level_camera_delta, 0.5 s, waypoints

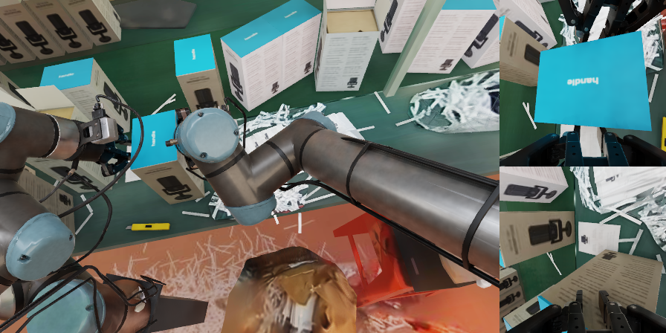R -207 540 363, -42 77 49, 14 58 -80, 25. L -336 537 343, 20 90 40, 16 37 -91, 26. Camera 749, -8 88 46, 100 9 0

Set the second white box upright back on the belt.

R498477500500500500499 L502478501500500500501
